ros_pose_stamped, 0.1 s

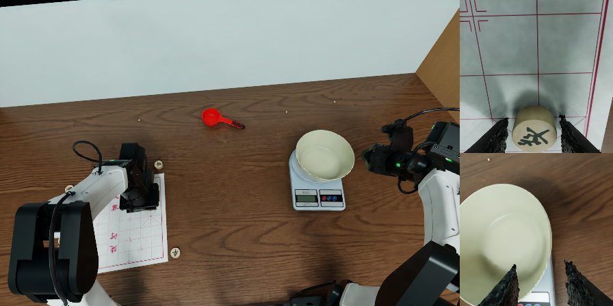R 338 -399 178, 67 12 -73, -13 -95 -27, 32. L 324 219 19, 3 0 -100, 1 -100 0, 30. Camera 23 -15 813, 50 -3 -87, -10 -99 -2
right_pose: {position: {x: 0.3383, y: -0.3989, z: 0.1781}, orientation: {x: -0.925, y: 0.109, z: -0.348, w: 0.105}}
right_gripper: {position: 0.0321}
left_pose: {position: {x: 0.3242, y: 0.2188, z: 0.0190}, orientation: {x: -1.000, y: -0.006, z: -0.015, w: 0.002}}
left_gripper: {position: 0.0298}

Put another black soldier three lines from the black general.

right_pose: {position: {x: 0.3383, y: -0.3987, z: 0.1782}, orientation: {x: -0.925, y: 0.109, z: -0.349, w: 0.106}}
right_gripper: {position: 0.0324}
left_gripper: {position: 0.0246}
